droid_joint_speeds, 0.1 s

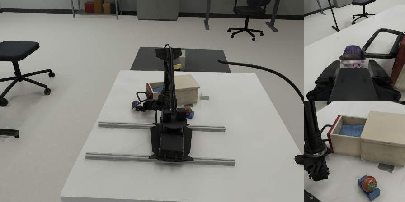R joints 17 30 69 -38 -76 2, 202 165 29, 51 79 -35, 80 -58 -14, 50. Camera -868 -6 725, 85 9 -52, 11 -99 0

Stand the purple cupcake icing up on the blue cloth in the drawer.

[0.12, 0.10, -0.11, 0.11, -0.08, -0.02, 0.02]
